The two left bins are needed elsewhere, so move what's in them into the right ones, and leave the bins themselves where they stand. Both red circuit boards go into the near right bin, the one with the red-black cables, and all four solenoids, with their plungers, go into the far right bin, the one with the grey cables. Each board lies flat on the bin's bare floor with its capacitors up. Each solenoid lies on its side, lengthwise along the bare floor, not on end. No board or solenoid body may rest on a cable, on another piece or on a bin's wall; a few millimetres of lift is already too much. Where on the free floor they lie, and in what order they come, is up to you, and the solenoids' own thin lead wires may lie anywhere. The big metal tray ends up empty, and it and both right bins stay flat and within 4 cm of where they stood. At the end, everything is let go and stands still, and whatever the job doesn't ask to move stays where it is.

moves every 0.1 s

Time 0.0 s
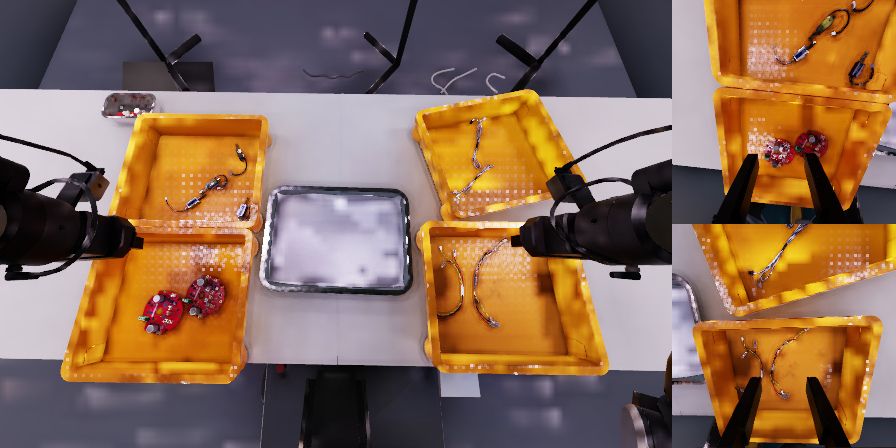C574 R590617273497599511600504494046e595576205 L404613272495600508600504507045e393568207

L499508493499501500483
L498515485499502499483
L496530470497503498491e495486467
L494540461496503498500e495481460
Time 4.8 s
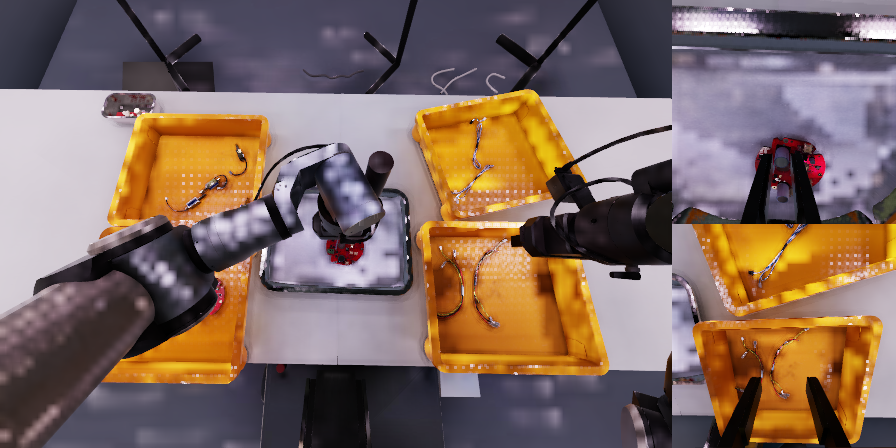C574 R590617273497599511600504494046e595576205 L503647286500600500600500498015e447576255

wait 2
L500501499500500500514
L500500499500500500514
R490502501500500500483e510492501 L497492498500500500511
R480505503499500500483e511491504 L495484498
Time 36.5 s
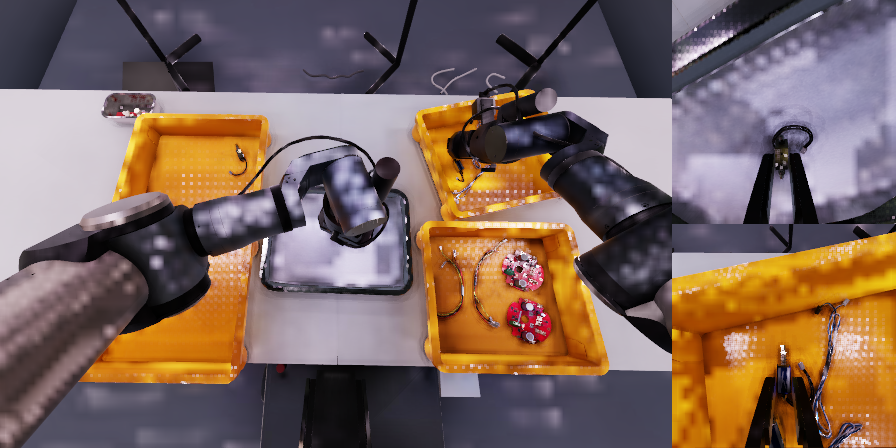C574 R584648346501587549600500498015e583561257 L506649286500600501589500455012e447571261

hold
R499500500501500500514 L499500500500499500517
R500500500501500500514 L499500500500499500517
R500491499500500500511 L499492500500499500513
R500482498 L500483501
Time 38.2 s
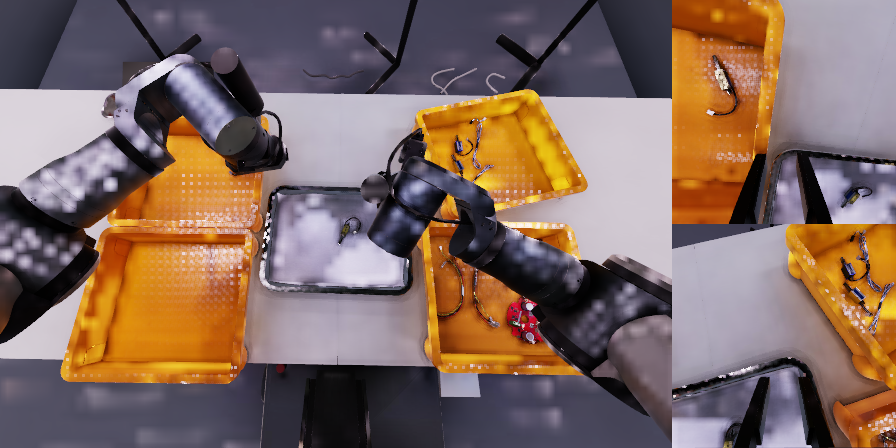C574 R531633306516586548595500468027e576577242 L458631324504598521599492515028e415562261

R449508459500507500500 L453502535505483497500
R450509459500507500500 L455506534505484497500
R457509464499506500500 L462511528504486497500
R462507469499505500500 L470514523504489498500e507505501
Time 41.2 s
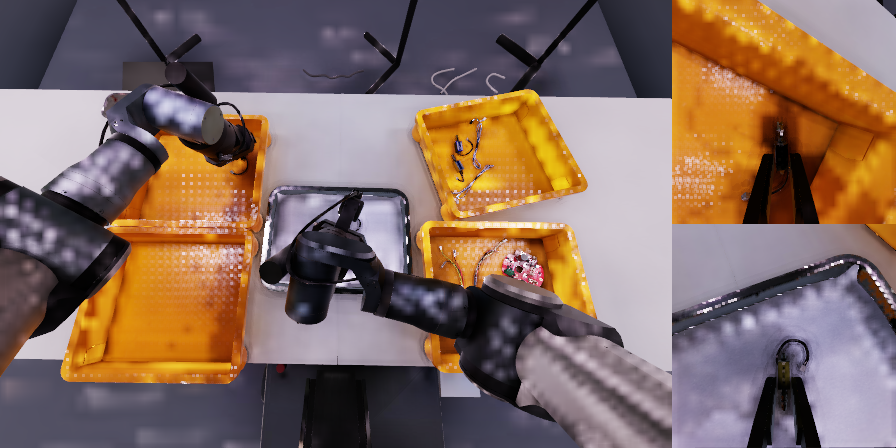C574 R504648286521586546591500459013e552584237 L438648342503595531591484538013e422564263

hold
L499501499
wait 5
R500490500 L499493499
R501479501 L499485499
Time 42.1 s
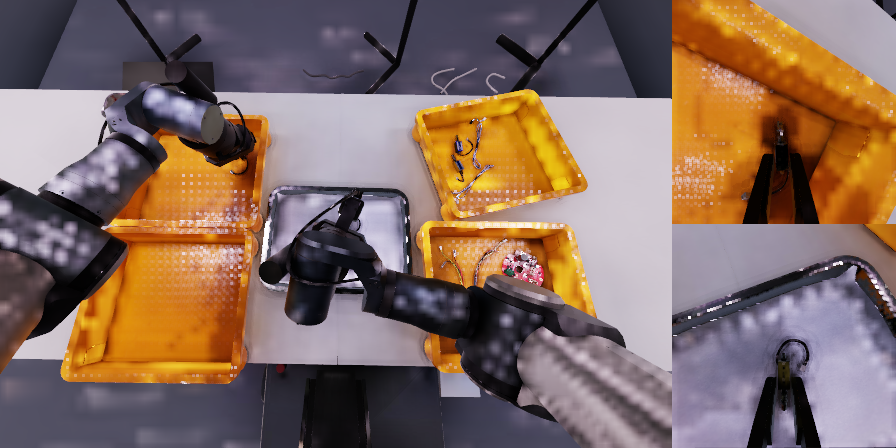C574 R504645286520587545591500459013e554583238 L438646341503595530591485538013e421564262

R517473509 L503471497
R531470516 L507461494500501500490
R548476523500499499490 L517459488500504500490
R556483527e550487509 L524462481500504500490
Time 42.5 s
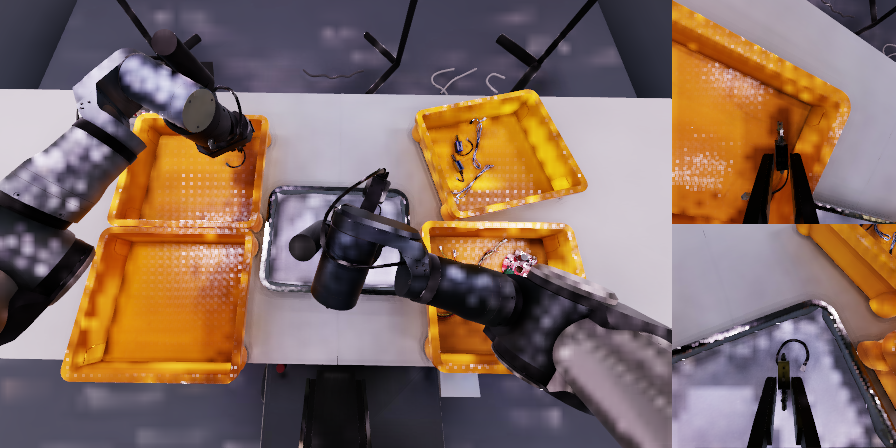C574 R519635292520587545592500460013e566581240 L443631337504595530592485536013e414562260

R563486530 L534477474500506500490
R561486529 L539491470500507500490
R561487529501500500490 L543501465500508500490
R561488528 L546504464500508500490
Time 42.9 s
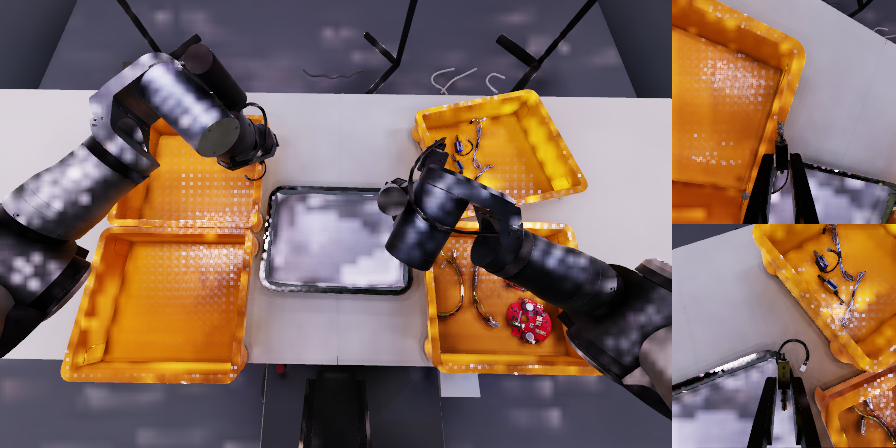C574 R544631304519587545592501461013e586573241 L459627324507595530595485527013e413565257

R562492528501499499490 L546507464499508500490e514519489
R562496529 L546509464500508500490e518520489
R564502528 L545511464500507499490
R564506529e520485491 L545513464499508500490
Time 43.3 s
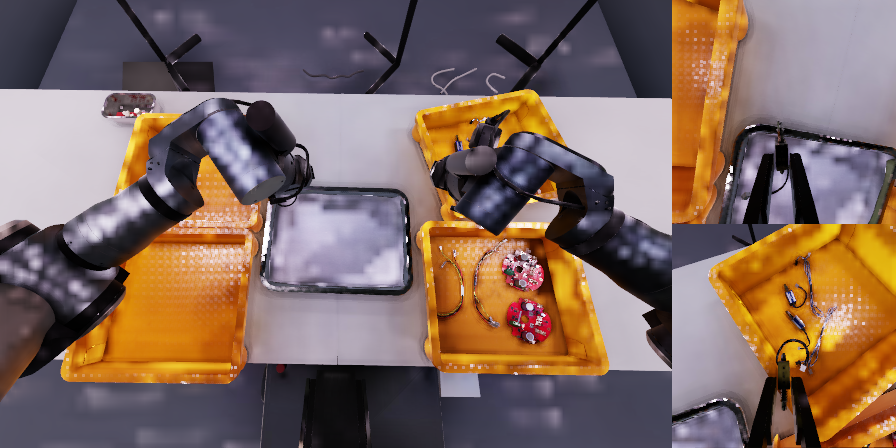C574 R569630315518587547593501462013e600563238 L478631310510595529598485516013e419572253

R564510528500500499490e514489493 L545513465499508500490
R562511527 L546513465500507499490
R563511527500500499490 L545513465500507500490
R562511528 L544513465499508500490
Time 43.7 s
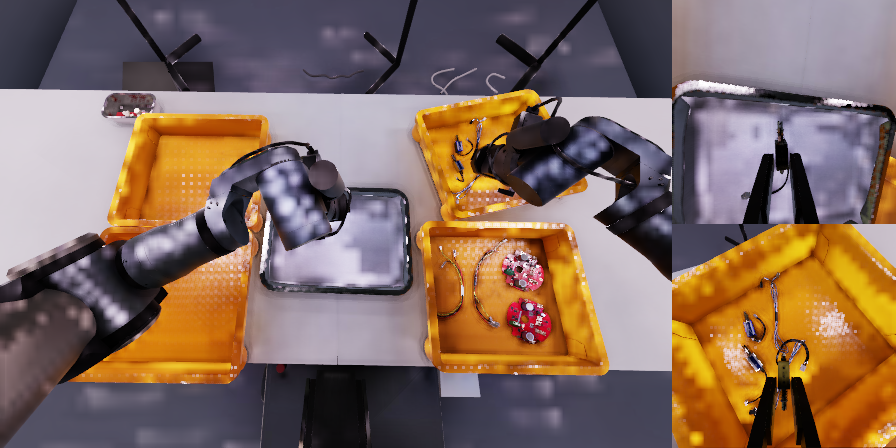C574 R595636325518587546593500464013e603559238 L496637295513595528599485505013e429578250

R557513526 L536515472499506500490
R551516524500500500490 L529519478500504500490e522511489
R531522515 L516520487e514508489
R515524508 L507520492
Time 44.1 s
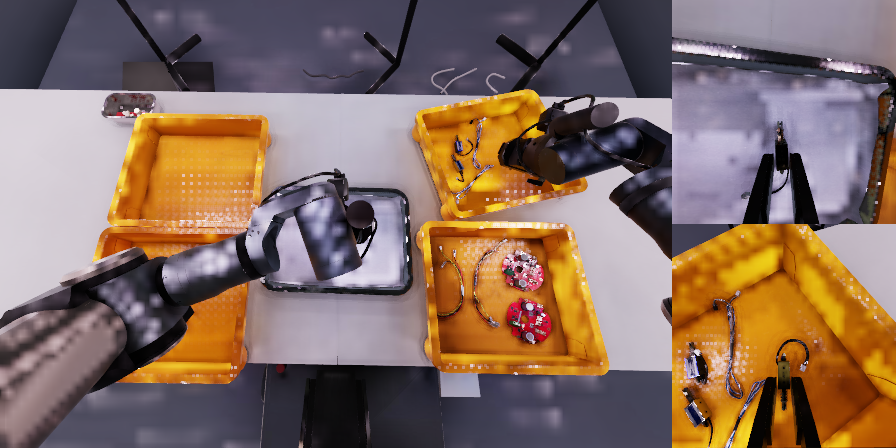C574 R613643333518587547593500464013e600559245 L506644287515595527599485500013e436581246

R502520503 L501515498
R500513501 L502511498
R499506501 L501505500
R499502501 L500502499
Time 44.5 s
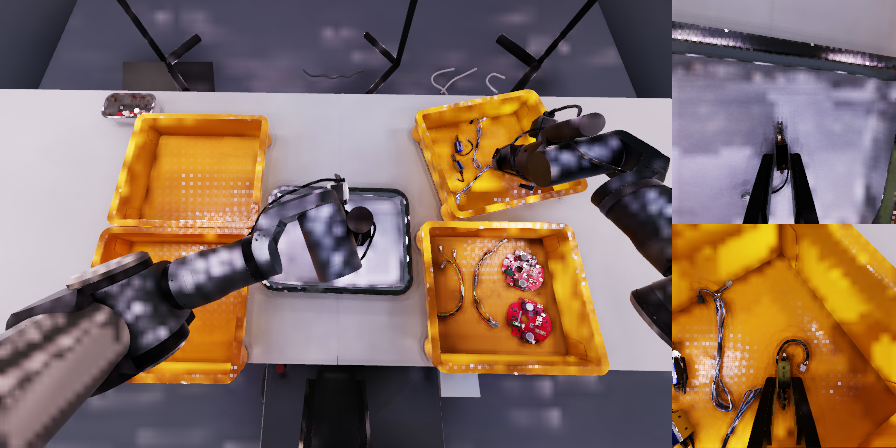C574 R613648333518587546593500464013e596561247 L506648287514595527599485501013e437582245

hold
hold
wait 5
R500500500500500500517 L500500500500501500516
R500500500500500500517 L500499500500501500516
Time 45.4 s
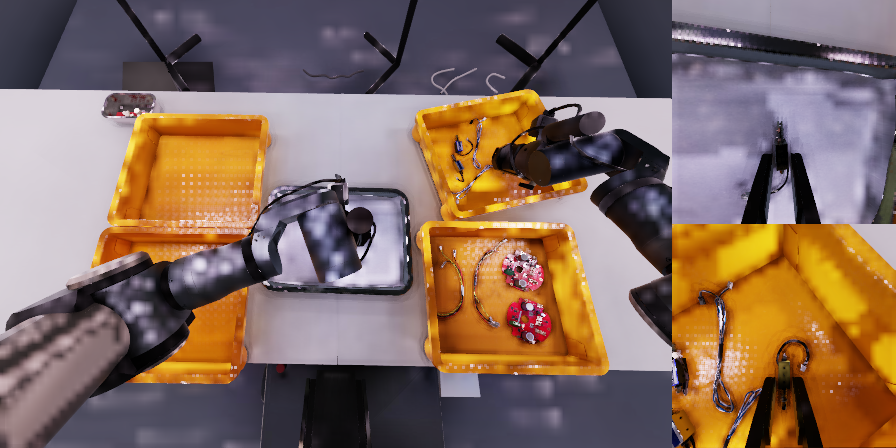C574 R613648333518587546593500464021e596561247 L506648287515595527599485500021e437582245

R499490499500500500513 L500494500500500500513
R498481499 L499490501
R485476492498498500500 L494484501
R470476484496496500500 L489481502499499501500
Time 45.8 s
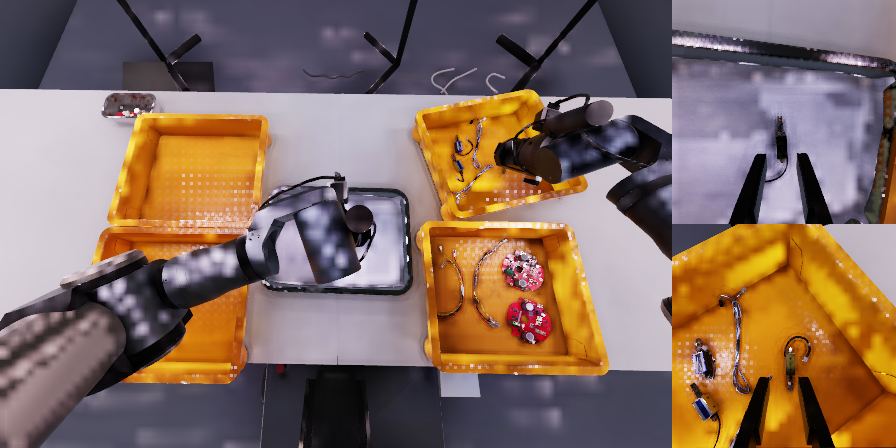C574 R608640331517588545594500465028e601558244 L505643286515595526599485499028e435581246

R454480479494494500500 L479482501497500501500
R447484475492494501500 L471484501497500502500
R442486473492493501500 L461488500497499503500
R443486473492494501500 L458490498496500502500
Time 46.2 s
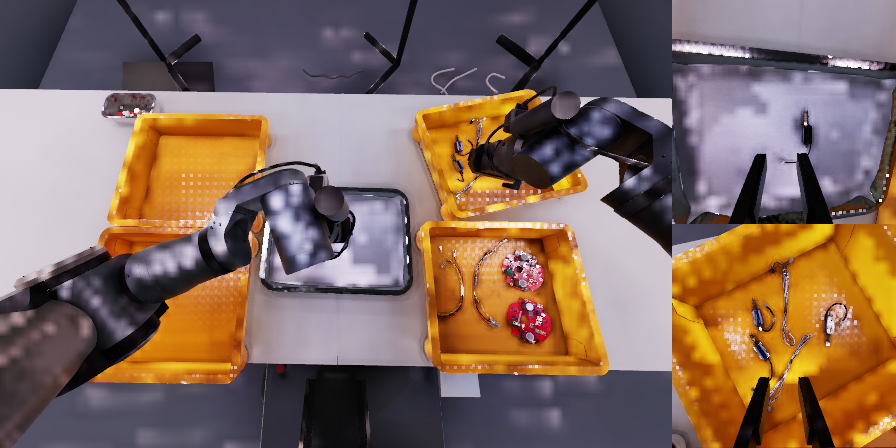C574 R586634322512593536596498473028e603557242 L493637285512597521599488499028e426579247

R442488474492494501500e490510503 L455490498495500503500
R440490475492493501500e485514506 L455490499495499503500
R439496474493493502500 L456490499496499503500
R440500474493493502500 L455490498496500503500
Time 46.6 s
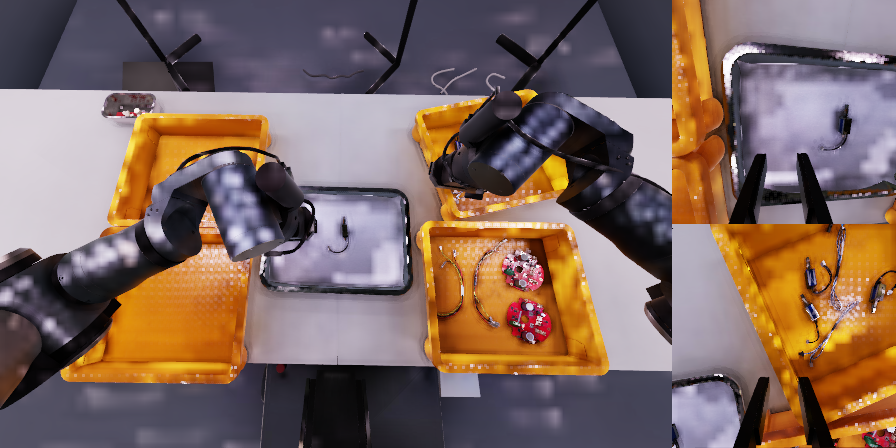C574 R561631311507596526598497483028e597561245 L475634284508599514600492499028e412574245

R440504473492493501500 L456490498495500503500
R440506474492494501500 L455490499495499503500
R440507474492494502500 L455490498496499503500e469476496
R441508474492493502500 L455490498496500503500e470474495
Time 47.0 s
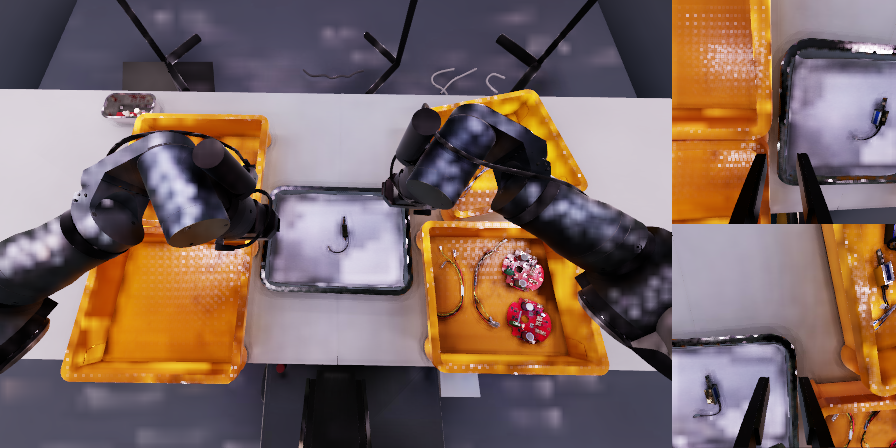C574 R536634300503599515600498492028e584567250 L457630283504600507600496500028e400566243

R441508474492493501500 L459491499496500503500
R441508473492494501500 L463492499497499502500
R448507477493495501500 L469493499497500502500
R454507479493495501500 L473494500498500502500
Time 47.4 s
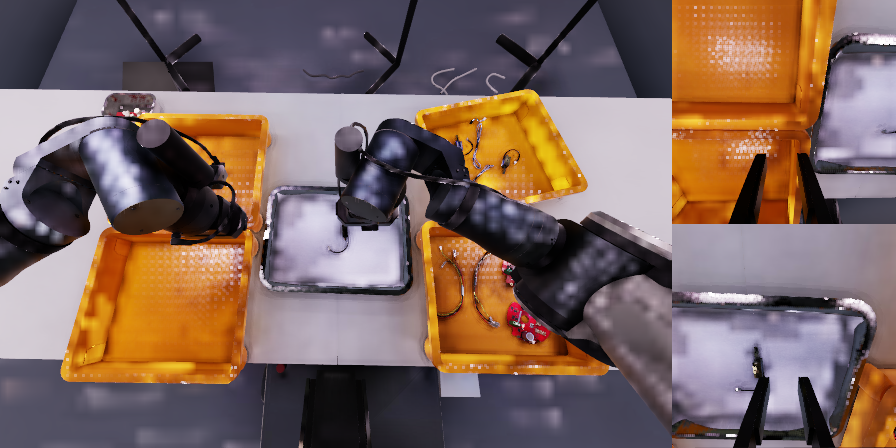C574 R513637291500600504600500501028e568571254 L443627282501600502600499499028e392559241

R468504485495497500500 L482496500
R478503489497497500500 L486497500499499501500
R491502495 L493498501
R498500498 L497498502
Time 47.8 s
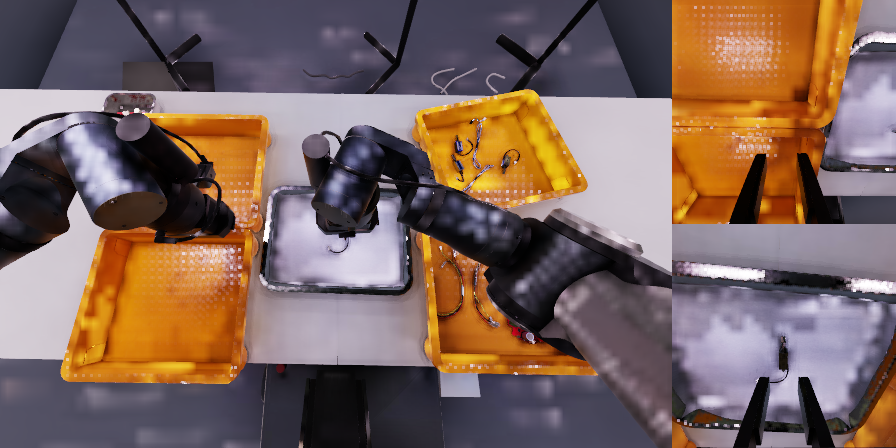C574 R505638287500600500600500504028e561572255 L438626282500600500600500499028e390556240

R501500501 L499498501
L499498501
L499499501
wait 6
R499508500
R498516500500499500500
R499520499
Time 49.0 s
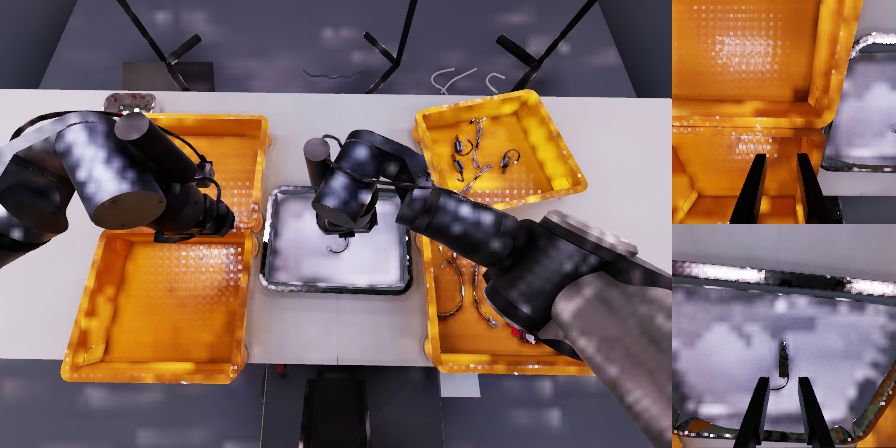C574 R505642288500600500600500505028e560573255 L438626282500600500600500500028e390556240

R500521499
R500517498
R500512498
R499507498500499500473e500497503
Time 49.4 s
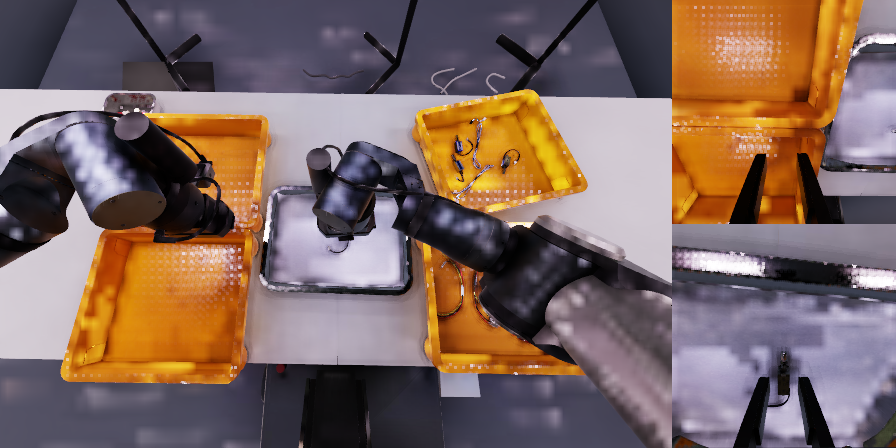C574 R505648287500600500600500505021e559573254 L438626282500600500600500500028e390556240

R500503498500499500473e501496504
R501500501500500499486
R500501500500500500489
R499500499500500500489
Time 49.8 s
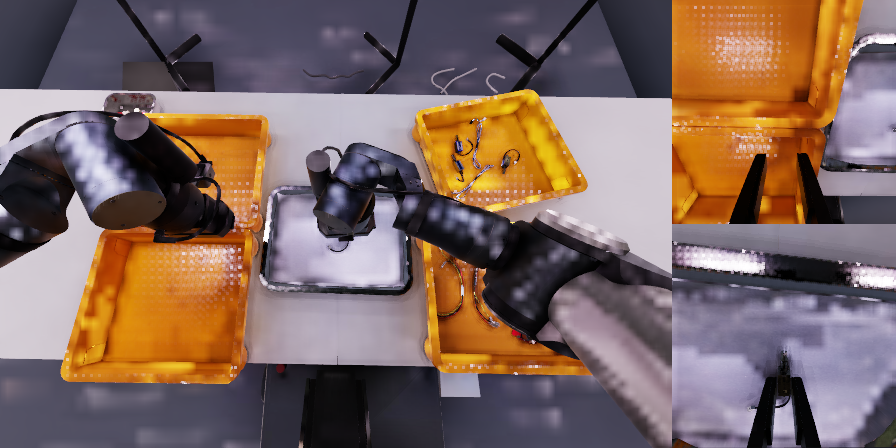C574 R505649288500600500600500505013e559573255 L438626282500600500600500500028e390556240

R500500498500500500489
R500500498
hold
hold
R501490499
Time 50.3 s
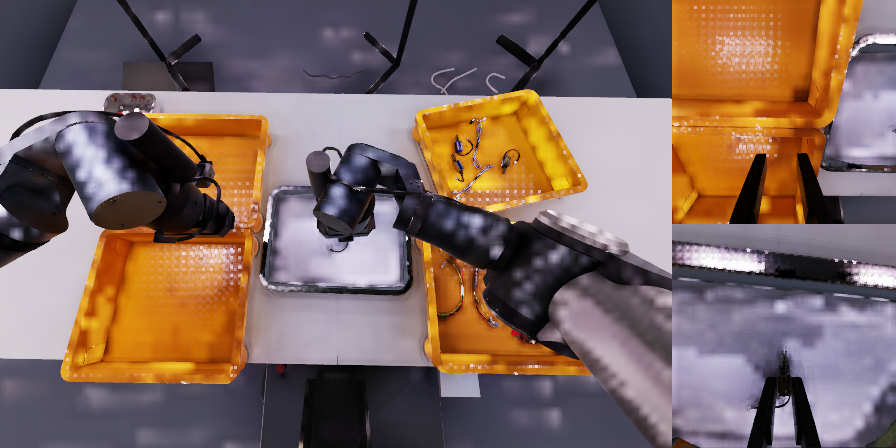C574 R505648287500600500600500505013e560572255 L438626282500600500600500500028e390556240

R501480500
R515472506500502500490
R530468511500504500490
R548474517501506500490
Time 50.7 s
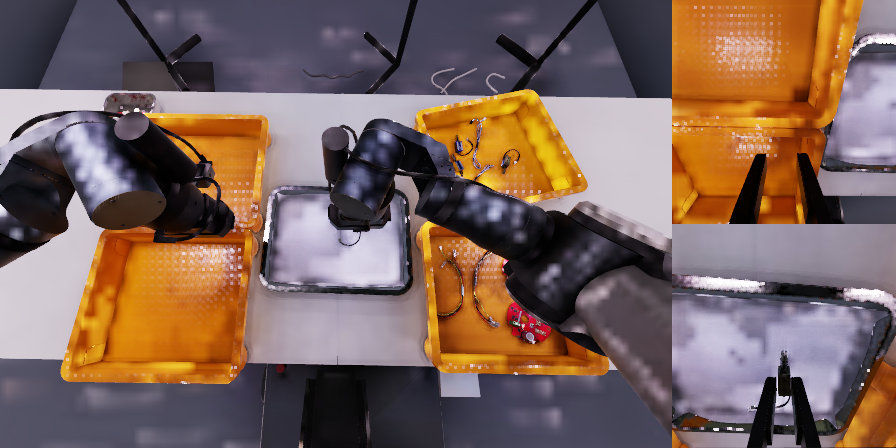C574 R513637290500600500600500502013e568569256 L438626282500600500600500500028e390556240

R557481519500508500490
R564484520500509500490
R562483520500508500490
R562488520500508500490
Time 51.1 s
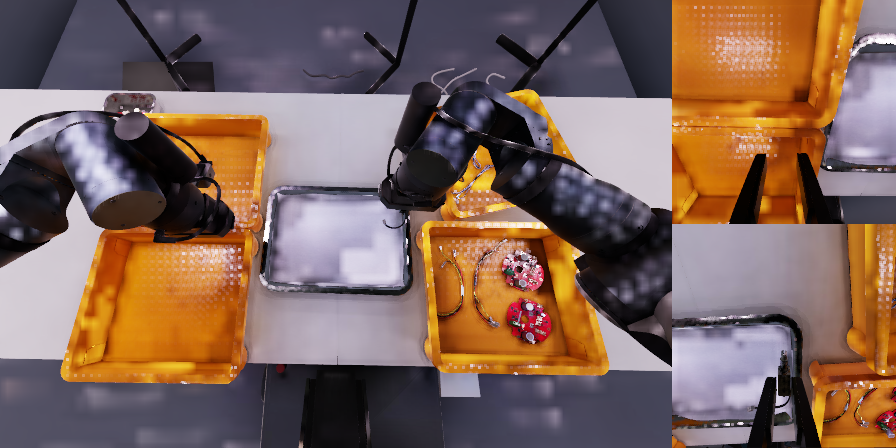C574 R539630298500600500600500490013e585563253 L438626282500600500600500500028e390556240

R562491521500508500490
R564495521500509500490
R564497521501510500490
R565499520500510500490
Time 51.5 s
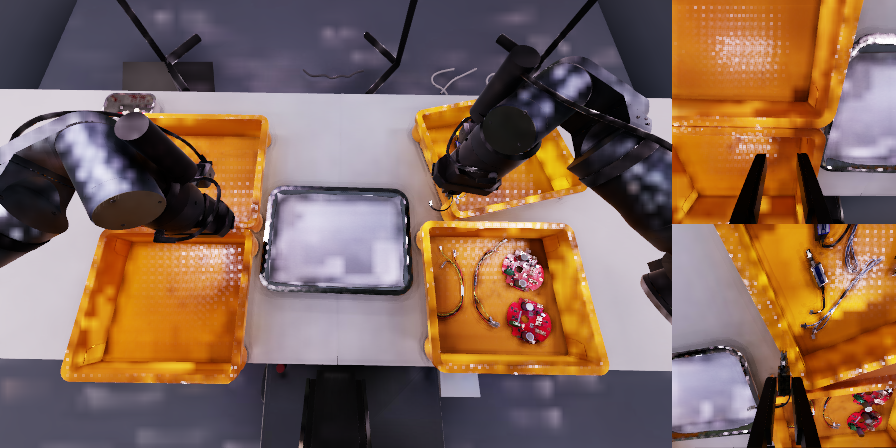C574 R566628306500600500598500478013e596557250 L438626282500600500600500500028e390556240

R565499520500509500490
R561505520500509500490
R558511519500508500490
R545527516500507500490
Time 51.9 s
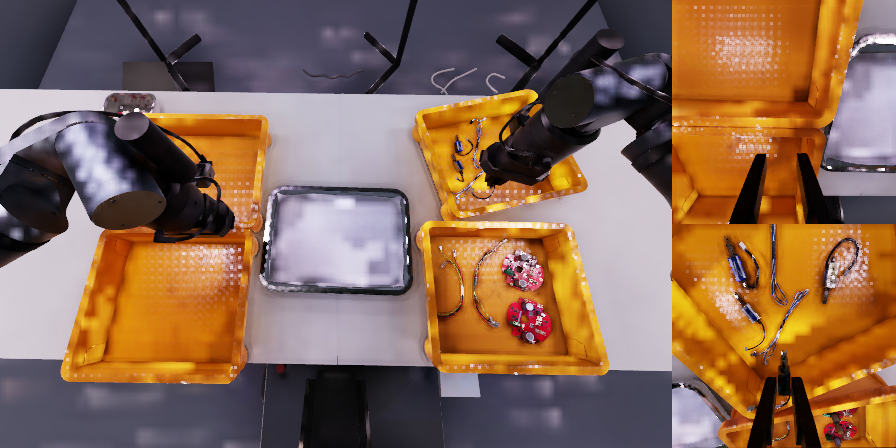C574 R591632313500600500595500468013e598554251 L438626282500600500600500500028e390556240

R533540513501506500490
R516539505
R508530502
R501520502
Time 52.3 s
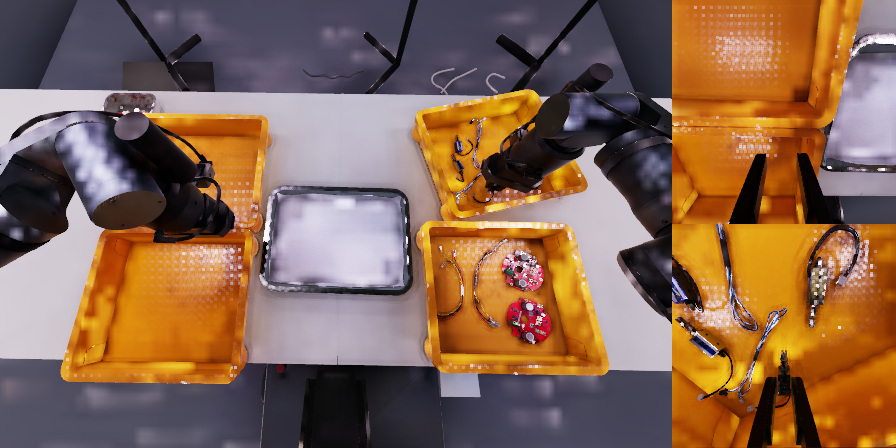C574 R598646315500600500593500464013e590557256 L438626282500600500600500500028e390556240

R500514501
R499507502
R499502501
hold
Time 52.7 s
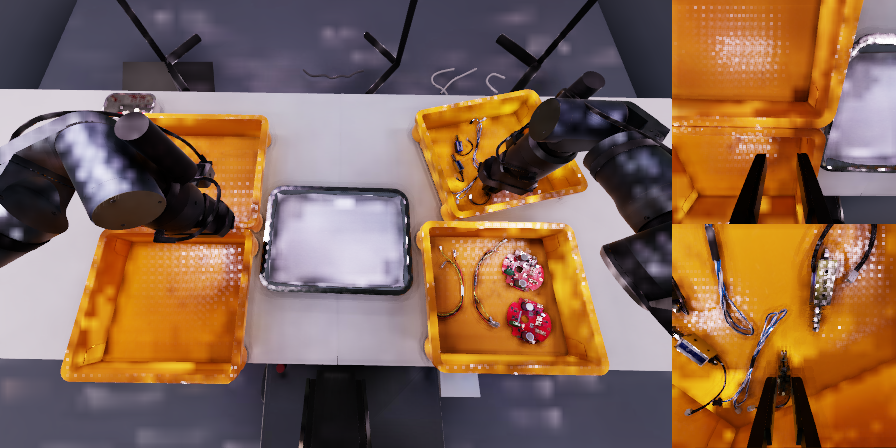C574 R598649315500600500593500464013e587558257 L438626282500600500600500500028e390556240

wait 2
R500499501500500500517
R500499501500500500517
R500488500500500500513
R500477499
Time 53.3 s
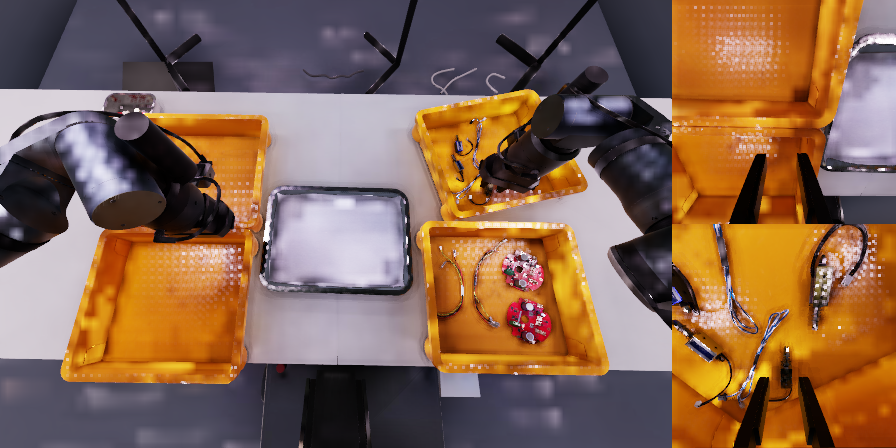C574 R598645316500600500593500464028e590556256 L438626282500600500600500500028e390556240

R501462499
R500453499
R501460501
R501472500
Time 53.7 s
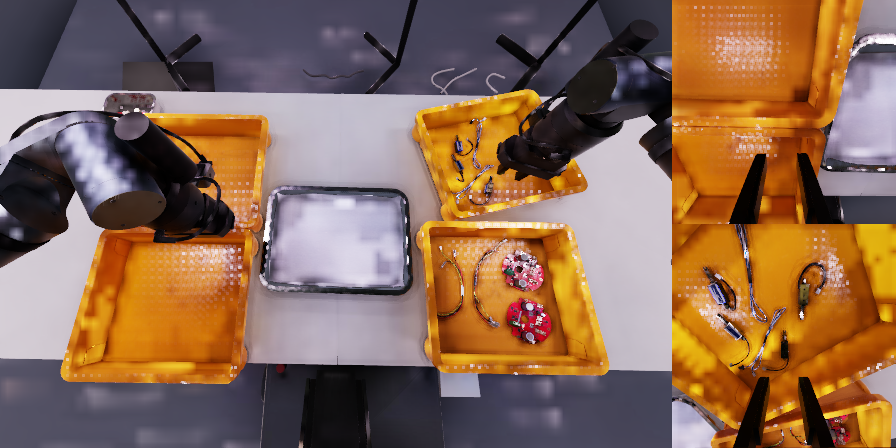C574 R598629316500600500593500464028e598551252 L438626282500600500600500500028e390556240

R500487499
R500496499
hold
hold
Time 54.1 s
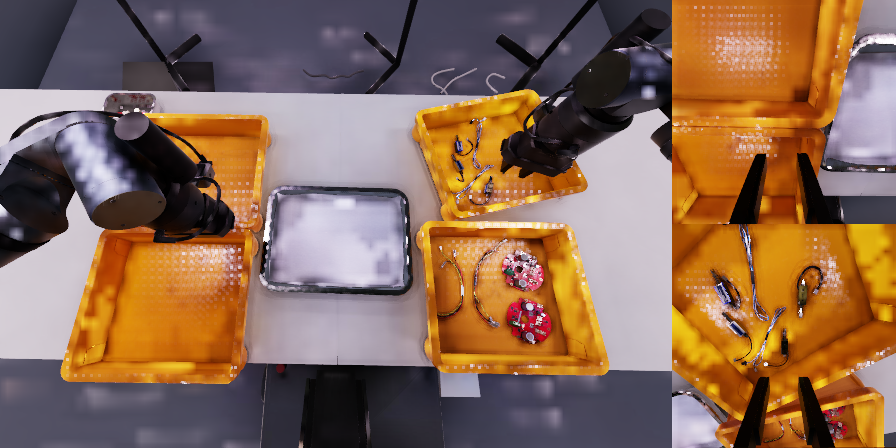C574 R598627316500600500593500464028e600550252 L438626282500600500600500500028e390556240

hold
hold
hold
hold
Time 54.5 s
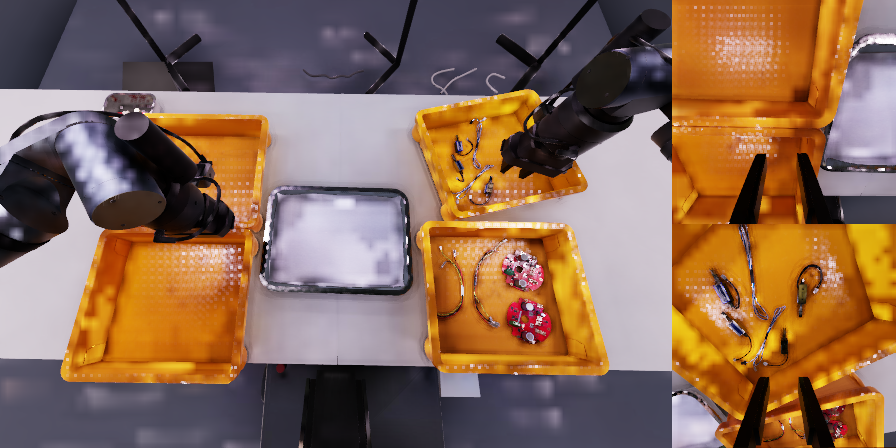C574 R598627315500600500593500464028e600550252 L438626282500600500600500500028e390556240

hold
hold
hold
hold
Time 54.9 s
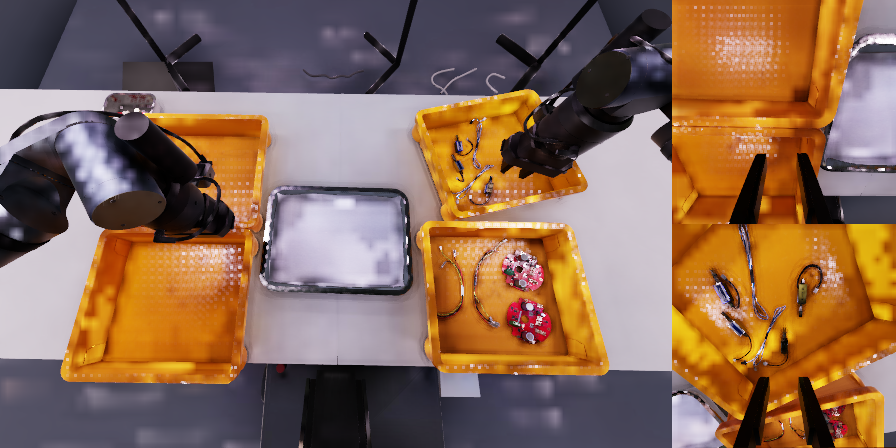C574 R598627315500600500593500464028e600550252 L438626282500600500600500500028e390556240

hold
hold
hold
hold
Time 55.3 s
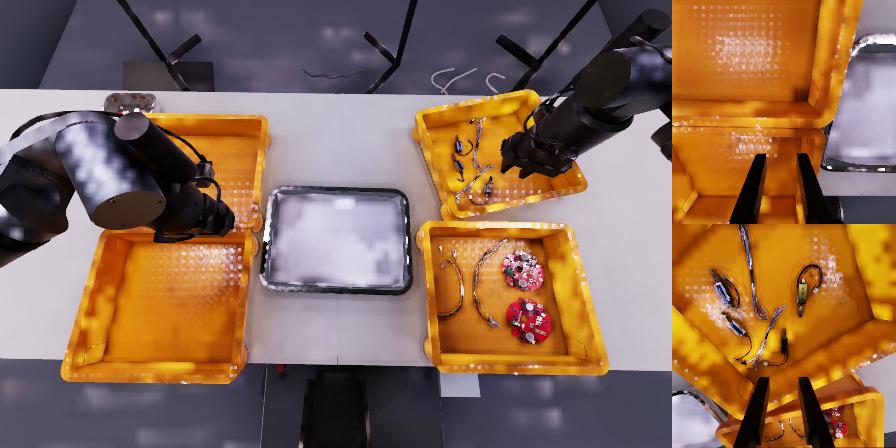C574 R598627315500600500593500464028e600550252 L438626282500600500600500500028e390556240

done
